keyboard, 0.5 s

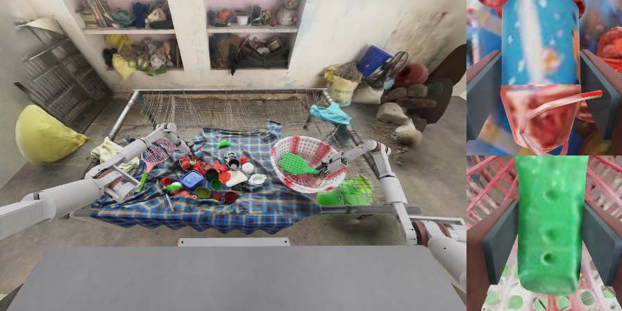R 494 814 501, -30 94 14, 43 0 90, 41. L -249 832 646, 36 91 18, 45 -1 -89, 48. Base. Camera 840, 0 79 61, 100 0 0

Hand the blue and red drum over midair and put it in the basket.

R> f9 s1 x41 L> x45
